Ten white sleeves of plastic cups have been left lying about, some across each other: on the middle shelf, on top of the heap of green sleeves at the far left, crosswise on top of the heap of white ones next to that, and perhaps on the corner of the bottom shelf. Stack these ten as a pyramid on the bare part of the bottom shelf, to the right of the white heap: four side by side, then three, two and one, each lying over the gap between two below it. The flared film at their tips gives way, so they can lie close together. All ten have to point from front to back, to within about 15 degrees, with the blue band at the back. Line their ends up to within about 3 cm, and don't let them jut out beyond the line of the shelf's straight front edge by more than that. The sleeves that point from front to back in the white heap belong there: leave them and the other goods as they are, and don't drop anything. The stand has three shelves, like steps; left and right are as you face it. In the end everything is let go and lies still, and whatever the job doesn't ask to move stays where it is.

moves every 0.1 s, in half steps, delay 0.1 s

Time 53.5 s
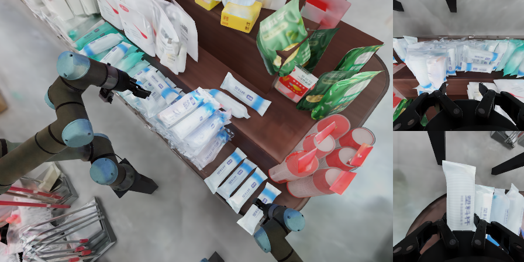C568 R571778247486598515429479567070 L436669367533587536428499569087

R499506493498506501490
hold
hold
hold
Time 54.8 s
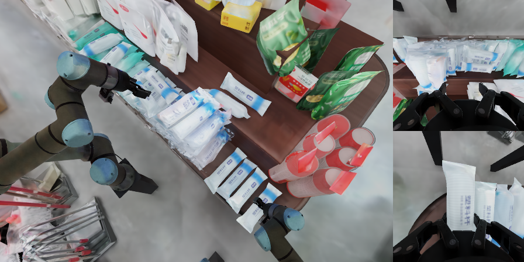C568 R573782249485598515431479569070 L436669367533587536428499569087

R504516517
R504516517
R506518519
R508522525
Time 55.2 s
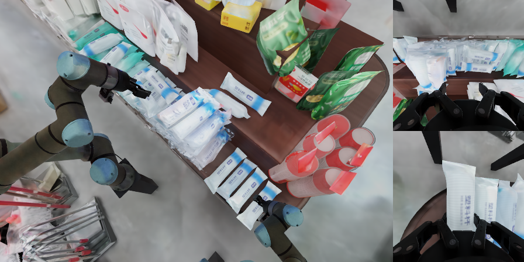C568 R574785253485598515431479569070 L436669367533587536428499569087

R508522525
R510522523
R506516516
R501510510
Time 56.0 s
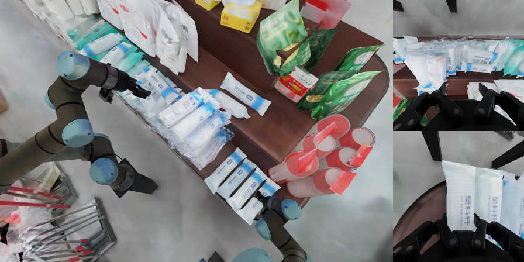C568 R575790257485598514431479569073 L436669367533587536428499569087

hold
R500486500
R500474500
R500464500
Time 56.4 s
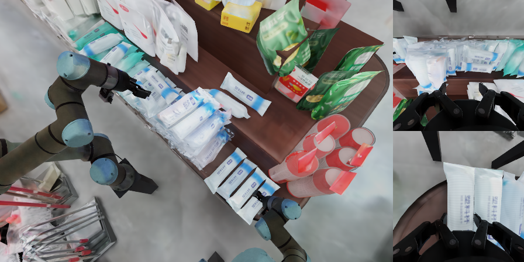C568 R575788257485598514431479569075 L436669367533587536428499569087

R500464500
R501464502
R501474502
R497476497500500500514
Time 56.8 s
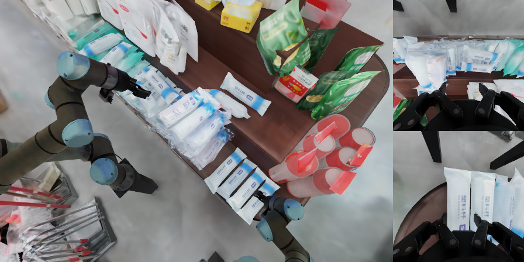C568 R575783257485598514431479569075 L436669367533587536428499569087

R492476491500500500514
R490470488500500500514
R493482492
R497492497
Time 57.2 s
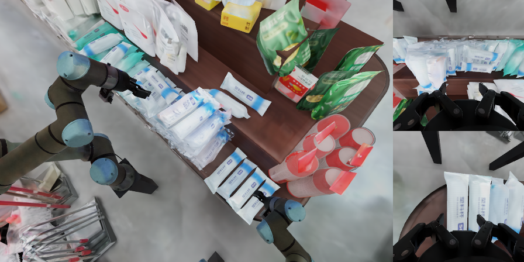C568 R574779256485598514431479569088 L436669367533587536428499569087

hold
hold
R508486488
R533454456498500494500
R561410408495500488500
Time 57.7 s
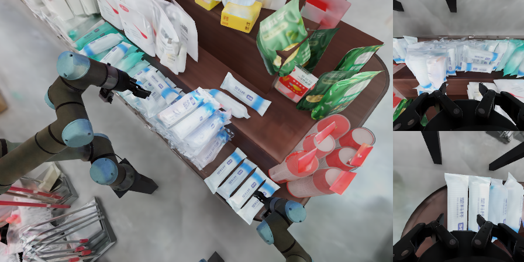C568 R575776253486598514431480569088 L436669367533587536428499569087

R576376361491500484500
R567360329489500484500
R544364318484500485500
R518380327484500487500
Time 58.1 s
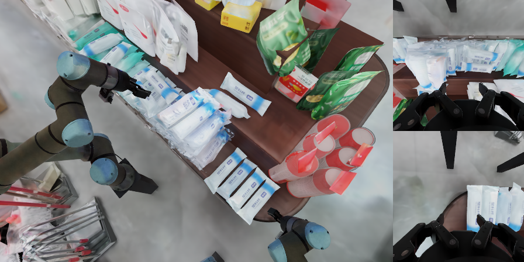C568 R587753225496600507429492570088 L436669367533587536428499569087

R498408357487500490500
R492442407490500495500
R493474458
R497494490
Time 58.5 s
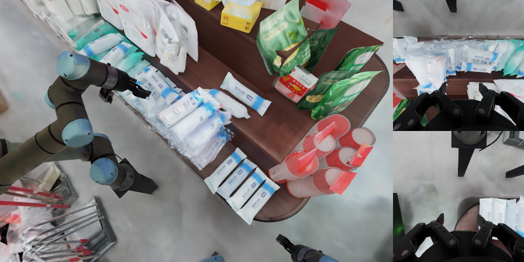C568 R587741206499600500429500571088 L436669367533587536428499569087

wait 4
L500506506497496500500
L500524521490482501500
L498552544480462501500
L491582566473442502500
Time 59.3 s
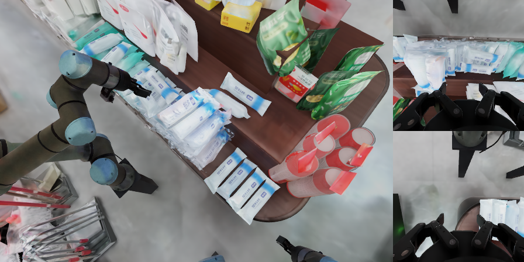C568 R587740206500600500429500571088 L436673371529589534421502562087

L479606584466426503500
L464628594461416504500
L449644597459408504500
L432650593461404504500
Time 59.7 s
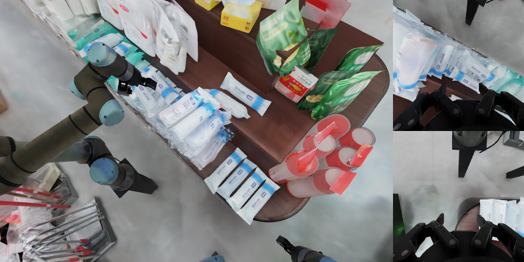C568 R587740206500600500429500571088 L431694387513597523402509515087

L421650583464404504500
L417644569467412505500
L421628552471424503500
L434600533477440504500
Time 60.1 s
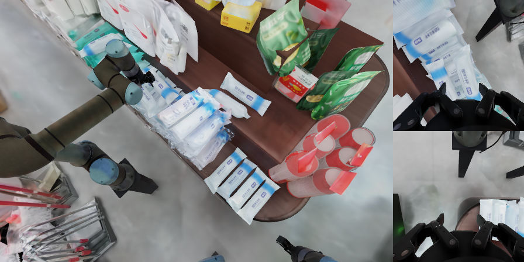C568 R587740206500600500429500571088 L416720400502600506409504459087

L456564519487462503500
L480528507494482502500
L495508504
hold
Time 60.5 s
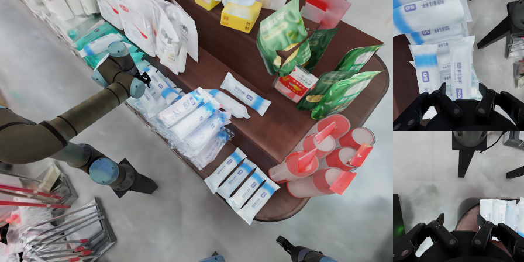C568 R587740206500600500429500571088 L411728402500600500417500444087

hold
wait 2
L500512503
L500522506500496500500
L498526504
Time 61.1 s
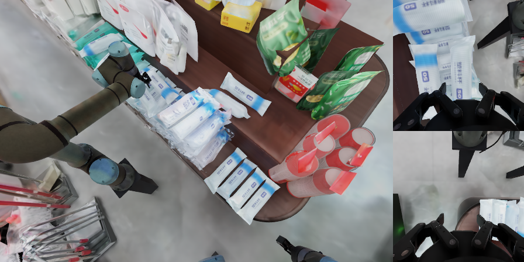C568 R587740206500600500429500571088 L411729403500600500418500443087

L498528501
L499530498
L499536498
L500536500
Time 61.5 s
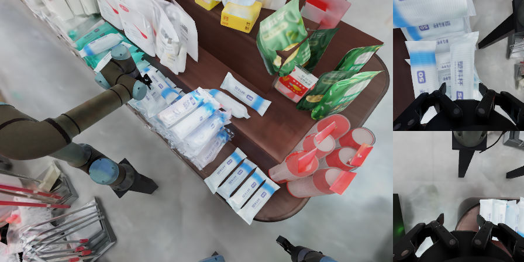C568 R587740206500600500429500571088 L411734403500600500418500442087

L500536500
L499534498
L499526498
L499518498500498500460
